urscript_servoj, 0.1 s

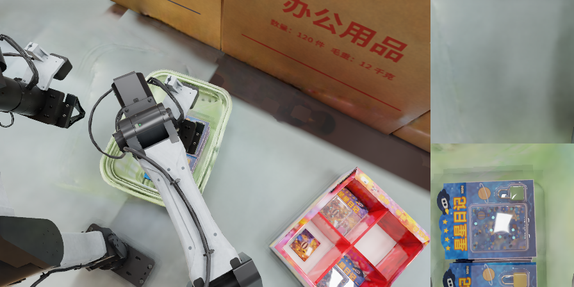R joints 56 128 131 -73 19 45, 325 187 196, 45 9 -89, 14 -99 -3, 82. L joints 51 89 91 -78 13 39, 229 422 237, 32 5 -94, 18 -98 1, 82. Camera 147 -5 783, 30 16 -94, 48 -87 0
servoj([0.9812, 2.2289, 2.2858, -1.2770, 0.3271, 0.7880]) # right
rq_move(43) # right
servoj([0.8873, 1.5503, 1.5909, -1.3614, 0.2215, 0.6769]) # left
rq_move(43) # left

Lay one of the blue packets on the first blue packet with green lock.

servoj([0.9885, 2.2332, 2.2684, -1.2222, 0.3109, 0.7645]) # right
rq_move(41) # right
rq_move(40) # left
